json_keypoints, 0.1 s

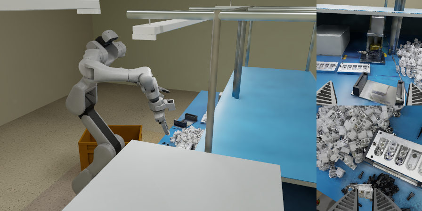R 514 -232 137, 18 35 -92, 39 -89 -26, 23. L 337 260 199, 93 0 -36, 1 -100 2, 119. Camera 993 -1658 848, -33 88 -34, 94 35 0
{"right": {"points": [493.2, -273.3, 247.9, 505.9, -212.7, 142.9, 522.6, -250.7, 131.7]}, "left": {"points": [224.6, 260.1, 242.5, 337.3, 190.6, 201.1, 335.9, 329.7, 197.6]}}

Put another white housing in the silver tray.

{"right": {"points": [498.1, -275.7, 254.8, 510.8, -222.9, 146.3, 529.9, -252.9, 140.0]}}
